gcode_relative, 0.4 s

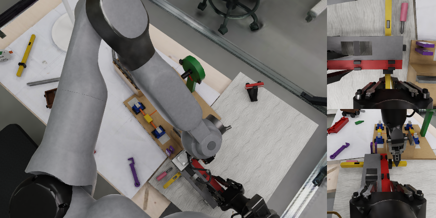R 294 13 53, 11 76 -64, 99 -15 0, 30. L 347 87 38, 15 -2 -99, 14 99 0, 12. Camera 91 35 1016, 29 24 -93, 64 -77 0

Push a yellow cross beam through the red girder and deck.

T1 G91 G1 X0.0 Y0.0 Z0.0 A0.0 B0.0 C0.0 S19.0
T2 G91 G1 X-4.5 Y0.7 Z0.0 A0.0 B0.0 C0.0 S0.0
